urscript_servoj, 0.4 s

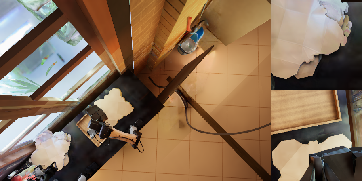R joints 25 84 102 -85 -12 -57, 257 -149 293, 27 35 -90, 96 -12 24, 9. L joints 12 77 97 -84 7 12, 273 352 293, 44 -2 -90, -2 -100 2, 98. Camera 188 -496 1382, 6 -6 -100, -68 -73 0
servoj([0.4428, 1.4650, 1.7820, -1.4749, -0.2060, -1.0020]) # right
rq_move(231) # right
servoj([0.2172, 1.3519, 1.6945, -1.4738, 0.1140, 0.2069]) # left
rq_move(0) # left

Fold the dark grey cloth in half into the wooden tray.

servoj([0.4428, 1.4633, 1.7816, -1.4612, -0.2184, -1.0094]) # right
rq_move(255) # right
